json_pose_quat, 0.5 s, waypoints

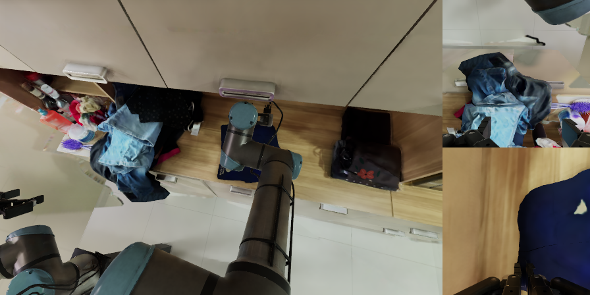R 725 -241 132, 45 2 -89, -89 -4 -45, 9. L 264 364 306, 48 1 -88, 0 100 1, 88. Camera 314 -297 857, 35 18 -92, 21 -97 -11
{"right": {"position": [0.725, -0.241, 0.132], "rotation": [0.168, -0.702, 0.673, -0.160], "gripper": 0.009}, "left": {"position": [0.264, 0.364, 0.306], "rotation": [0.246, 0.003, 0.969, 0.005], "gripper": 0.088}}

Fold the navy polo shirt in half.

{"right": {"position": [0.716, -0.241, 0.149], "rotation": [0.208, -0.692, 0.662, -0.201], "gripper": 0.000}}
